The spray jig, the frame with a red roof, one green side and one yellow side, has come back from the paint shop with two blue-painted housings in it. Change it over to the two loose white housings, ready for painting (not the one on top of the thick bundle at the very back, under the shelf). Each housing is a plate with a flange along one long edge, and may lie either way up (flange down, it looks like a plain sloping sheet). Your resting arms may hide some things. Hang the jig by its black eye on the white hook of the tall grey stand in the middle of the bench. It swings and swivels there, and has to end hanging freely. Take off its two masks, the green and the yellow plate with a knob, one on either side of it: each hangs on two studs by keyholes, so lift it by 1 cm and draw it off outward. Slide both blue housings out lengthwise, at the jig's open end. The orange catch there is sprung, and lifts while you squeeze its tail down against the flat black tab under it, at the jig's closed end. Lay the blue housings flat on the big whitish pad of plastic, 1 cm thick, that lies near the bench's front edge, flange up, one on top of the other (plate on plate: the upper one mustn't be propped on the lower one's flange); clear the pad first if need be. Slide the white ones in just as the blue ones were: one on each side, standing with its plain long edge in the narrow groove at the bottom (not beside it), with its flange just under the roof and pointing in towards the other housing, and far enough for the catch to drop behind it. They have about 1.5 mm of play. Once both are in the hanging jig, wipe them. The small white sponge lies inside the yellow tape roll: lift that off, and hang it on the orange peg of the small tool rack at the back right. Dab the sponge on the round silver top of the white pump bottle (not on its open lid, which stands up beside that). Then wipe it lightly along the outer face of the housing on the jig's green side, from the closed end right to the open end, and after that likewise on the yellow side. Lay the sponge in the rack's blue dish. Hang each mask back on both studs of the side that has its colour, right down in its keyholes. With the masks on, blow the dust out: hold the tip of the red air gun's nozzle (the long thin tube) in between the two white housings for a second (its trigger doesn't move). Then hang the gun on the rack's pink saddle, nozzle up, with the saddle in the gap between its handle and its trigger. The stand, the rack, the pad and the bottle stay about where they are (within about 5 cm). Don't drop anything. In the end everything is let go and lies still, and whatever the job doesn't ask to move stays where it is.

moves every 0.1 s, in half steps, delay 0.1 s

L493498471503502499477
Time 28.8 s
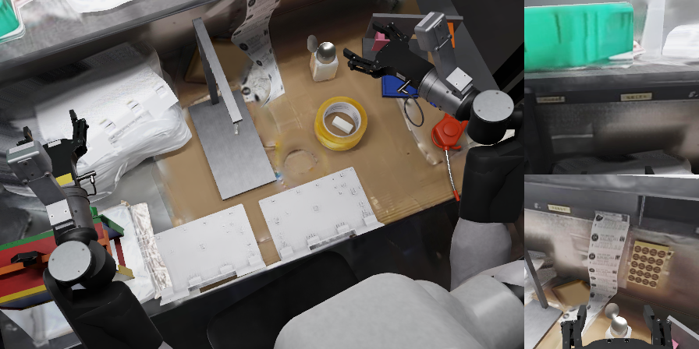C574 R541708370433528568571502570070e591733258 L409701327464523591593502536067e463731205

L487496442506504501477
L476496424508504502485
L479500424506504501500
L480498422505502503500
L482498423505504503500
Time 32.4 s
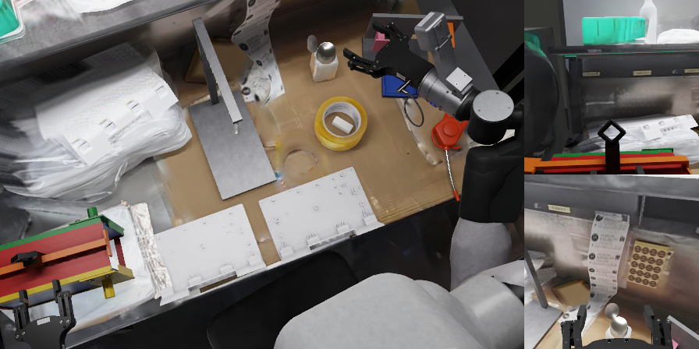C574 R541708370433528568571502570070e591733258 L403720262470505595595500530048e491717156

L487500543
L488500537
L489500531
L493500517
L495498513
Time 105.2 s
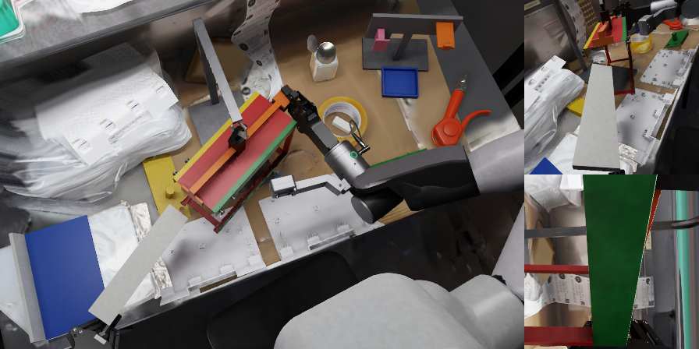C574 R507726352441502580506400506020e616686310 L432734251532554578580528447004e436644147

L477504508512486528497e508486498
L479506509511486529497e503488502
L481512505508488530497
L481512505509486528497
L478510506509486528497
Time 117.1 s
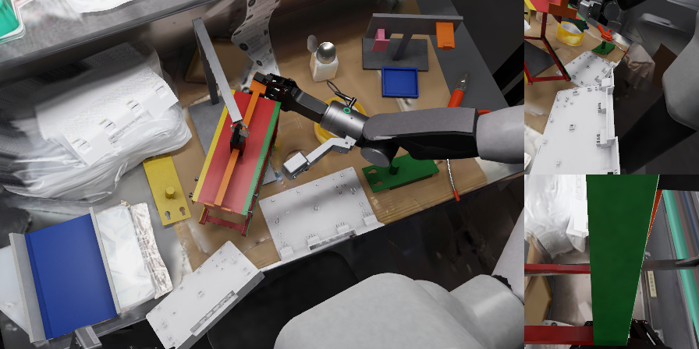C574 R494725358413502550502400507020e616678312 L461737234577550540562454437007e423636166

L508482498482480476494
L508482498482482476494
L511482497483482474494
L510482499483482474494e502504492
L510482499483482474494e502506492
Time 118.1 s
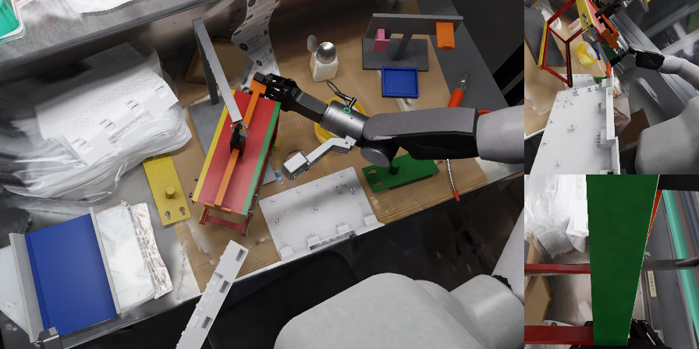C574 R494725358413502550502400507020e616678312 L465727235580527554545413477007e423636166

L512478502485484471494
L511480504486486469494
L511478509488486468494e500514488
L511478513488486468494e501516487
L506484510495492481494
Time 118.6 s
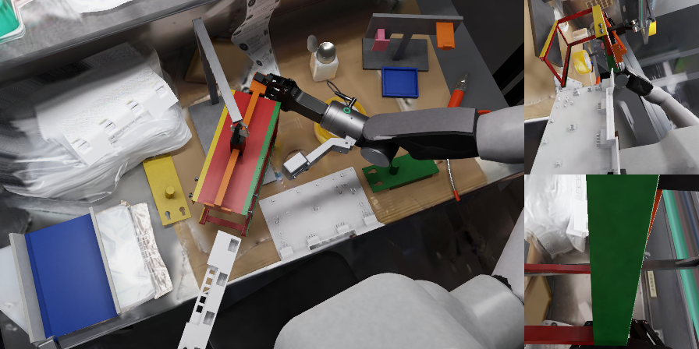C574 R494725358413502550502400507020e616678312 L467721237577512563520402495007e423637166

L503492502
hold
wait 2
L501498507
L502498513
L503498515
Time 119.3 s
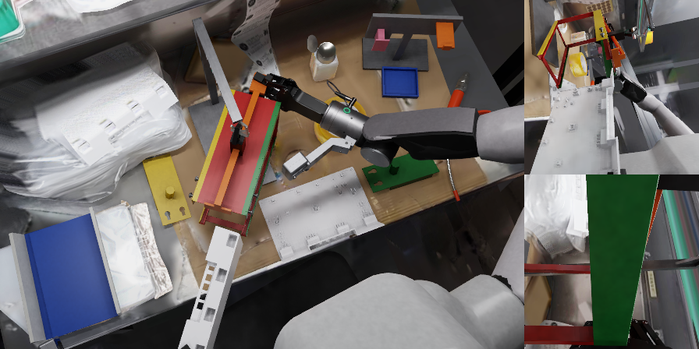C574 R494725358413502550502400507020e616678312 L468721238577511563519402495007e423639165

L503496515502502501494
L504498521
L507500525
L509502521
L507506516
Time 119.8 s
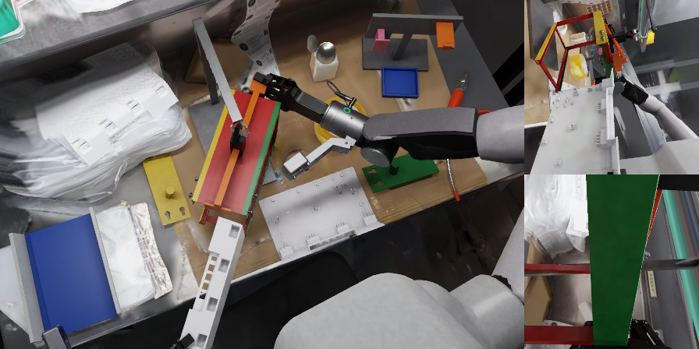C574 R494725358413502550502400507020e616678312 L469721242577512563519402494007e422641164

L506504517e501518489
L506502517e501516489
L505500512
L503498511497500501494
L502496513
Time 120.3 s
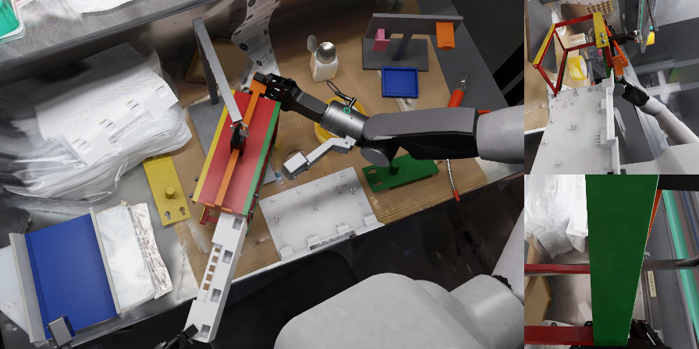C574 R494725358413502550502400507020e616678312 L470722246577511563519402495007e422643163

L504494514496500502494
L504494514
L501496507
hold
hold
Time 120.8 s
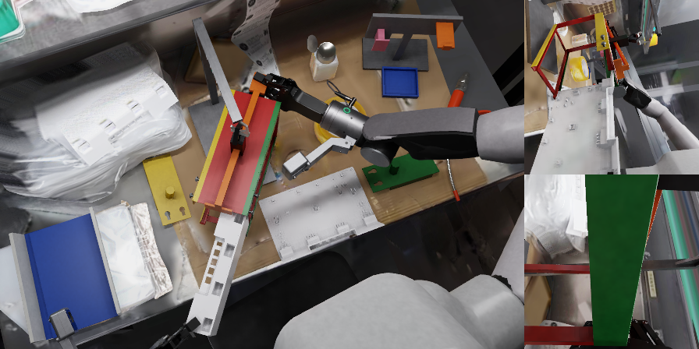C574 R494725358413502550502400507020e616678312 L471721248577513562520402496007e422643163

hold
L508488527492500502494
L516478553485500503494
L514480540491500504494
L516494544
L518504561
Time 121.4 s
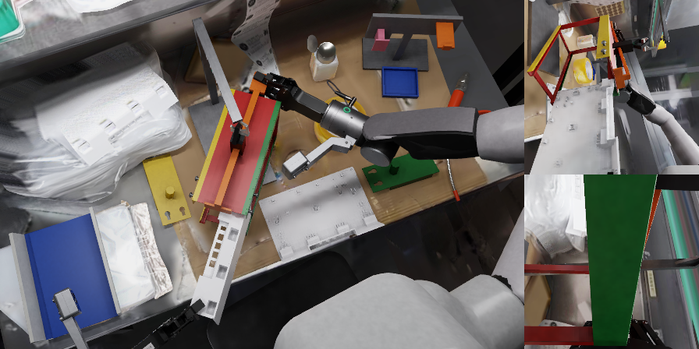C574 R494725358413502550502400507020e616678312 L473718257576519562521402504007e422645163

L516502553
L514502552
L517504563
L516504553
L515504550
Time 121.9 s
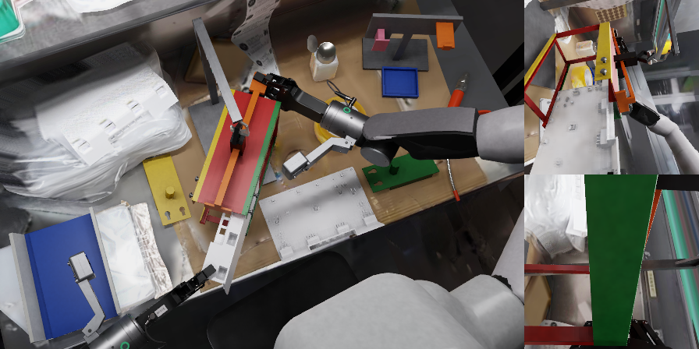C574 R494725358413502550502400507020e616678312 L477720271576519562522402503007e418658165

L515504555
L514504552
L508502530
L507502525
L508502527
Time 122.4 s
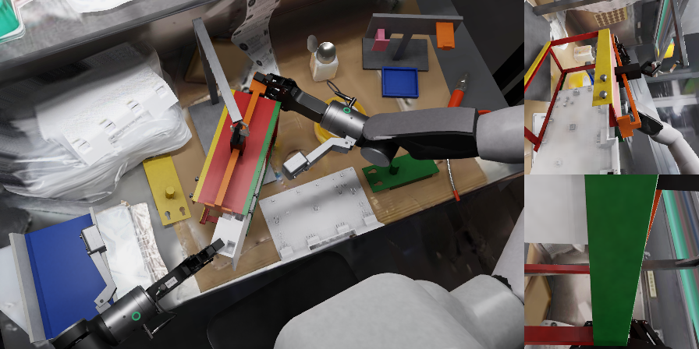C574 R494725358413502550502400507020e616678312 L480721281576519562522402503007e417670169

L508502527
L505500524
L504500518
L505500516
L505502516
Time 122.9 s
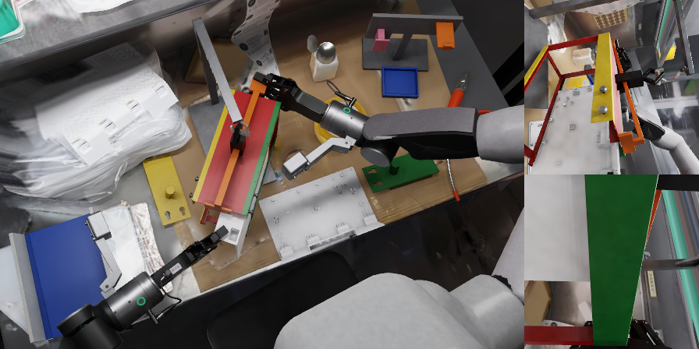C574 R494725358413502550502400507020e616678312 L482721286576519562522402503007e416675172

L505502516
L503500515
L502500508
hold
hold
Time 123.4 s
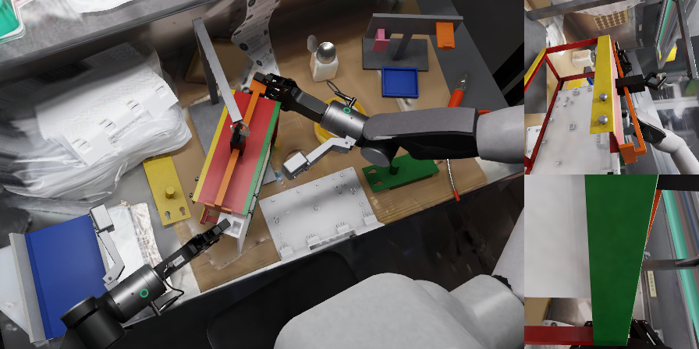C574 R494725358413502550502400507020e616678312 L482721288576519562522402503007e416678174

hold
L499500502500500500520
L499500502500500500520
L499500502500500500516
hold
hold
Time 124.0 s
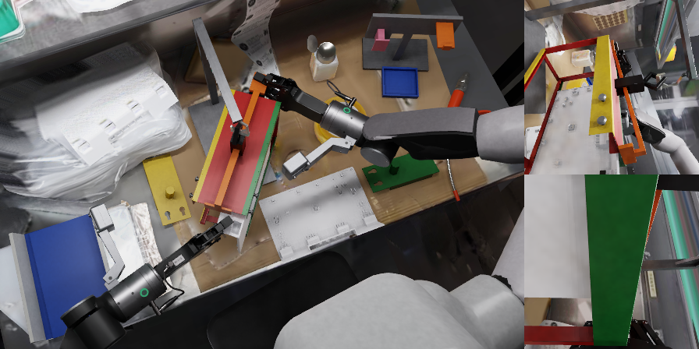C574 R494725358413502550502400507020e616678312 L483721289577519562521402503025e416677173

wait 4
L491498472
L484496443
L485520454
L490540478
L501530514
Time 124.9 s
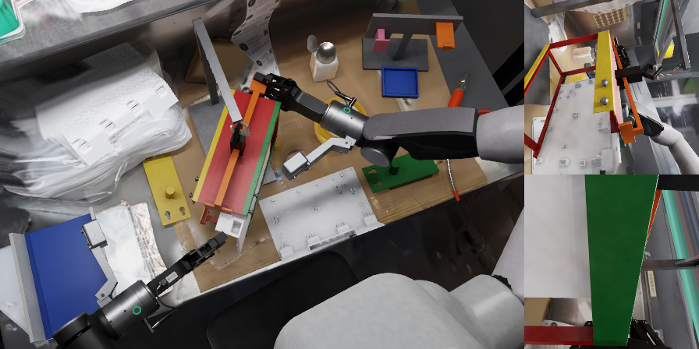C574 R494725358413502550502400507020e616678312 L479723282577519561522402502025e417673171

L511516538
L517504551
L515500555
L510498535
L506498517
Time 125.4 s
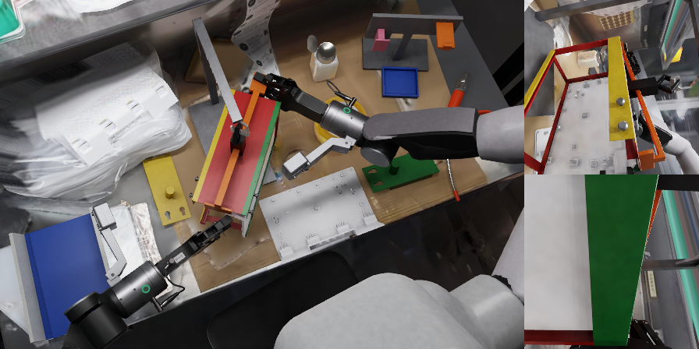C574 R494725358413502550502400507020e616678312 L482726292577519562521402503025e417682176

L502502508
L502500508
L502500505
hold
L495498484
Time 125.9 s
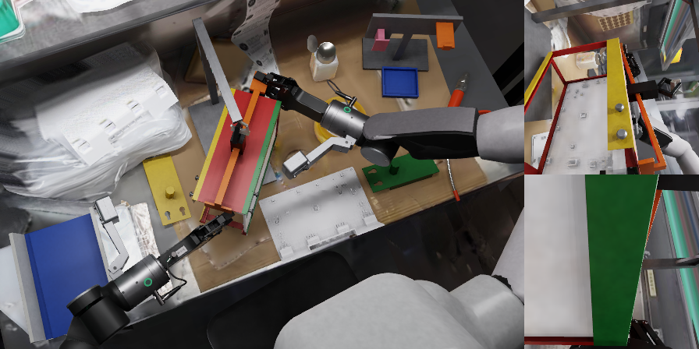C574 R494725359413502550502400507020e616678312 L483726293577519561521402503025e417683176

L492496470
L490500465
L493500471
L495502476
L496502479
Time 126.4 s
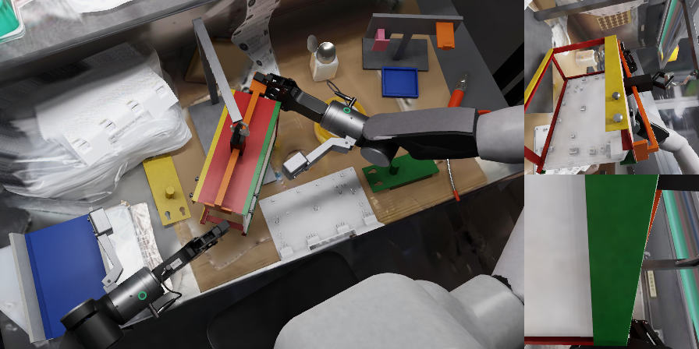C574 R494725358413502550502400507020e616678312 L481725287577518562521402503025e417678173

L496502482
L498502483
L498502483
L499502481
L500502488
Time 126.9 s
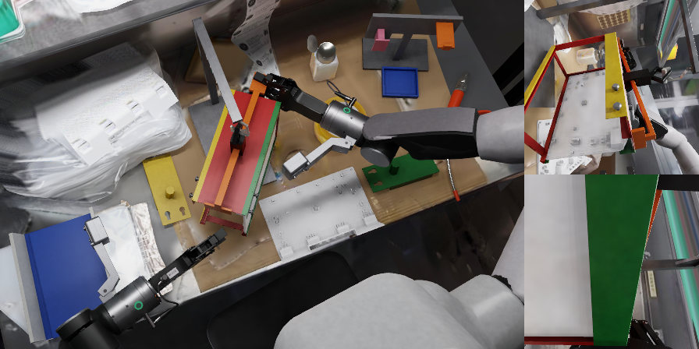C574 R494725358413502550502400507020e616678312 L480725283576518562521402503025e417675171

L501502494
L502500497
L502500497
hold
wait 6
L487498506509502512532
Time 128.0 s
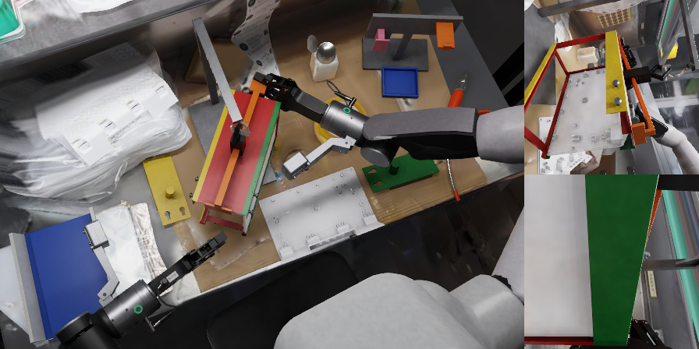C574 R494725358413502550502400507020e615678313 L480725282577519561523403502031e417673171

L475496516519502523532
R480502503500486500490 L467490522526500526521
R463502504500470500490 L465490521526500526505
R457498510504466500490 L464490519525502528500
R458496513504468500490 L461488519527502529500
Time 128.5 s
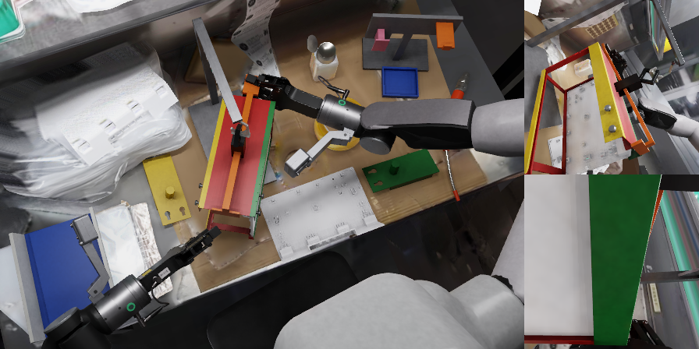C574 R488726358406501534501400508021e612678315 L473723286573523564542411483057e416673171

R456498509503468499490 L463486520528500527500
R457498508504468500490 L466486524526502526500
R457496503504468500490 L471484527527504525500
R456498500504468500490 L473482535530504524500
R455498498504468500490 L483482538530504524500
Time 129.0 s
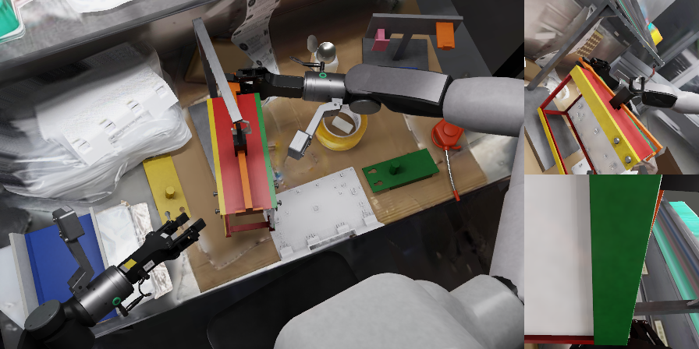C574 R477725357400500504500400507021e599680320 L466720292570523568560430461057e416673172

R456498493503466499490 L485480542528504523500
R455498490503466499490e419524509 L488478541528504523500
R456498489503468502490e408528503 L487478543530504524500
R457498487501470503490 L491478541529504526500
R457500482502468501490 L492480539527502525500
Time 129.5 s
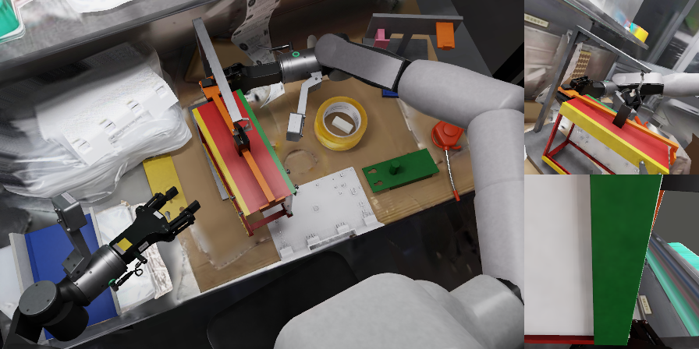C574 R467725352404500472499400506021e580684322 L464717301568521570571457444057e416679176

R472500493502482501490 L492480535527502525500
R485502503 L493484533529502526500
R507500508499510502490 L491484532530502524500e504526514
R514500512497520505490 L493486528528500523500e505526512
R522498515496524507490 L492488526528500523500
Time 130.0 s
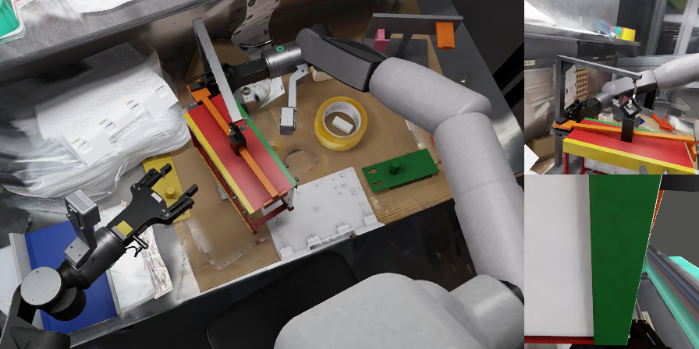C574 R465725353404498471500400506021e572686322 L462713308565518574576490435057e416684180

R523500513496524507490 L493490524527500525500
R516500509498514503490 L491490525527500525500
R508500502 L491488525528502523500
L488492525528502523500
L488492525528502523500
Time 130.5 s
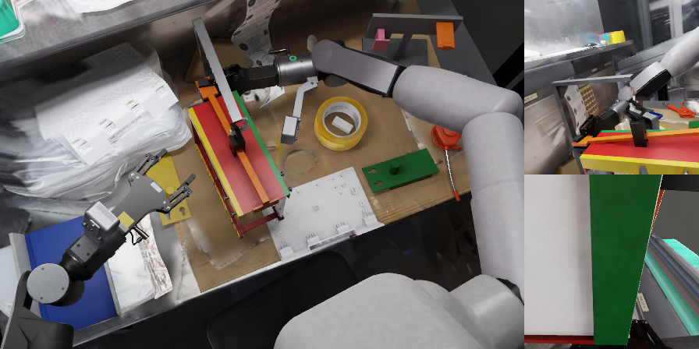C574 R467725354402495480503400508021e581686322 L461711313563513576573524436057e417689183

R500498504 L490496526528502523500
R500498504 L489500528528502523500
L489504531527504522500
L490504534526504524500
L491506536527504525500
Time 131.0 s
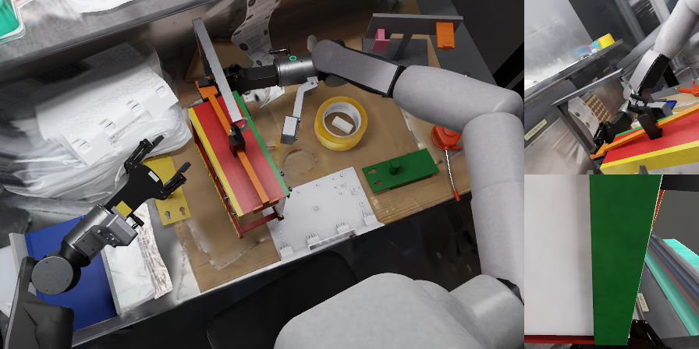C574 R467725354402495481503400507021e581686322 L459712320564508576559557444057e418695191

L490508538527506525500
L490512542526506524500
L488510546526506524500
L488510549526506524500
L487510550525506525500
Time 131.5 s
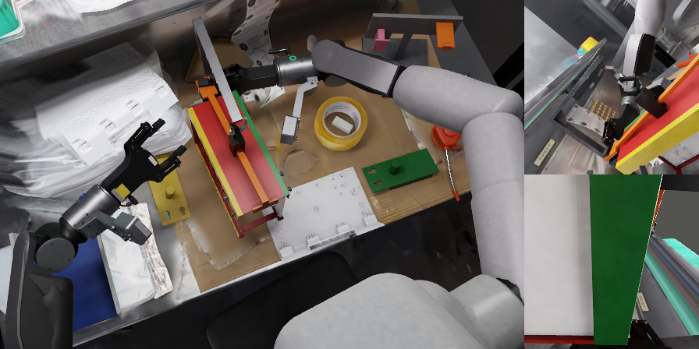C574 R467725354402495481504400507021e582686322 L457716328567506574542579455057e421701202

L486508552525508525500
L486508554526508524500e526522575
L487506555526508524500e530518577
L490506554526508524500
L498504552526508524500
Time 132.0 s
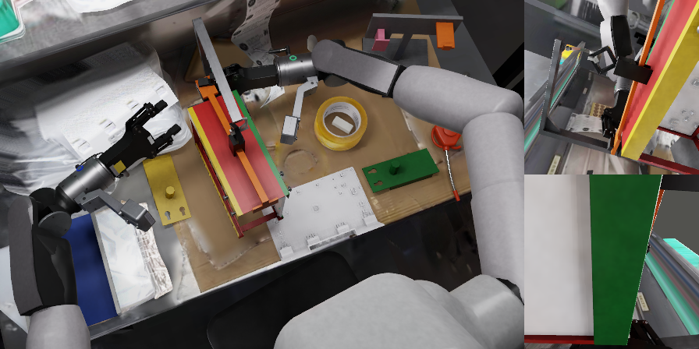C574 R467725354402495481504400507021e582686322 L456720340573508568516595472057e427705219

L504502546521508519500
L505496532515504511500
L508494523513502505500
L514500515510504506500e492474523
L519506511506506506500e494476522
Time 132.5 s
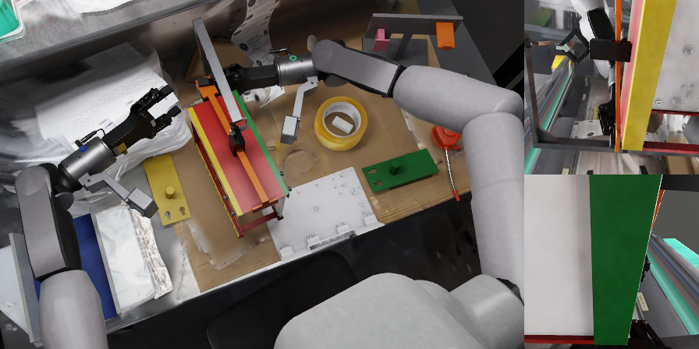C574 R467725354402495481504400507021e582686322 L458721347575507566504599485057e431704231

L510506510505504507500
L508504509506504506500
L513500510507504504500
L513500510505504503500
L511500509505502503500e494480515
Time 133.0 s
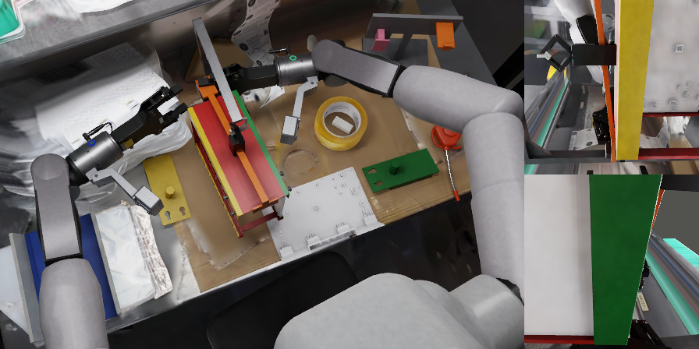C574 R467725354402495481504400507021e582686322 L461723348577507563499600490057e431701234

L505498507e492482509
L499504502
hold
hold
hold
R500498500500500500538
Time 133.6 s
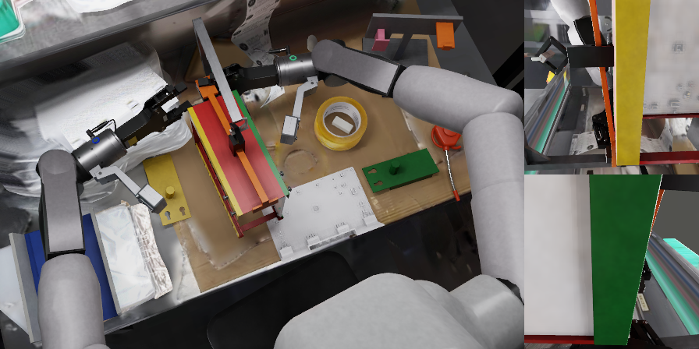C574 R467725354402495481504400507021e582686322 L462723349578507563498600491057e430699236

R500496500500500500538
R500494500500500500532
R498490499502500501512
R497486501
R497486501
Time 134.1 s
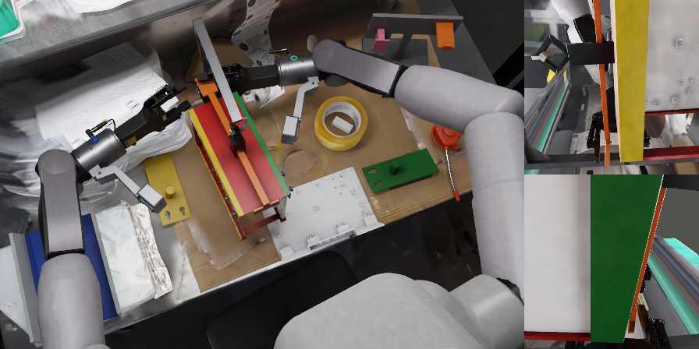C574 R468724354402496481503400507057e585685322 L462723349577507563498600492057e430699236

R527492506499508502500
R558496512499518502500
R576502516500522500500
R575510510493516492500
R571518508486510485500
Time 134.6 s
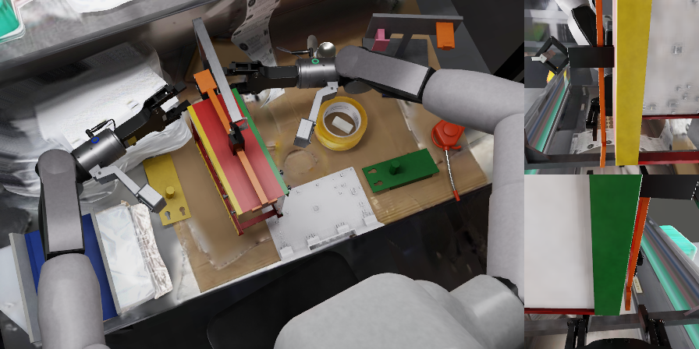C574 R480725357400497494502400508057e597682320 L462723349577507563498600492057e430699236

R564518509487506486500
R558516491484504488500e555490481
R559518474479502488500e560490475
R555518467479502488500
R553518463481502489500
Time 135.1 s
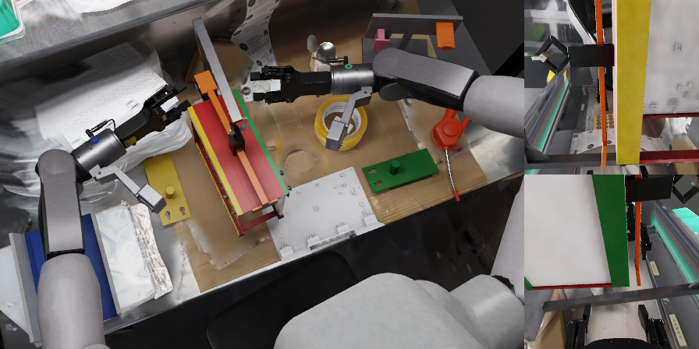C574 R496730355400510498490403523057e611678315 L462723349577507563498600492057e430699236

R553518454478500490500
R553518454479500488500
R553518454479502488500
R554516453479502488500
R553516454479502488500
